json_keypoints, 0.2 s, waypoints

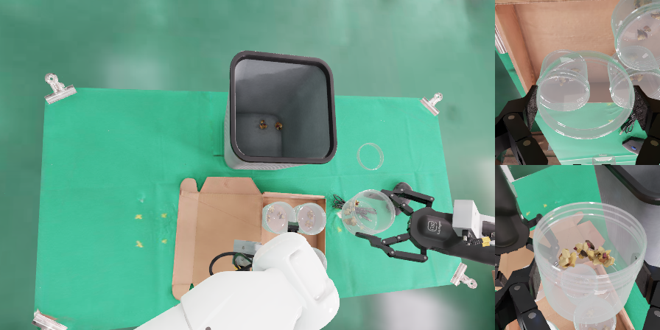R 451 -151 295, 30 82 -50, 90 -41 -14, 80. L 370 -54 140, -6 -33 -94, 99 -16 0, 84. Camera 459 197 850, 16 -22 -96, -6 -98 21
{"right": {"points": [415.0, -248.7, 354.2, 405.9, -130.3, 301.6, 495.5, -171.6, 287.5]}, "left": {"points": [376.4, -14.1, 252.7, 420.8, -61.8, 139.4, 318.5, -45.2, 139.7]}}

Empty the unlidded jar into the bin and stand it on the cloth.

{"right": {"points": [423.4, -237.7, 370.7, 427.4, -120.8, 321.9, 499.4, -157.4, 308.6]}, "left": {"points": [368.6, -15.3, 230.4, 405.7, -60.6, 115.9, 315.3, -41.8, 116.5]}}
